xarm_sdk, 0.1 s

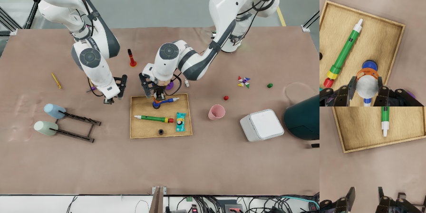R 499 -249 170, -1 -10 -99, 99 -10 0, 41. L 479 -4 157, 4 -15 -99, -93 -36 1, 37. Camera 829 28 933, -34 -2 -94, 0 100 -2
right.set_servo_cartesian([499.1, -249.2, 169.6, 179.7, 5.8, 84.0])
right.set_gripper_position(407)
left.set_servo_cartesian([479.4, -4.0, 156.6, 179.3, -9.0, -68.8])
left.set_gripper_position(369)

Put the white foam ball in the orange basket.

right.set_gripper_position(401)
left.set_servo_cartesian([479.4, -2.3, 152.1, 179.1, -9.1, -68.8])
left.set_gripper_position(2)
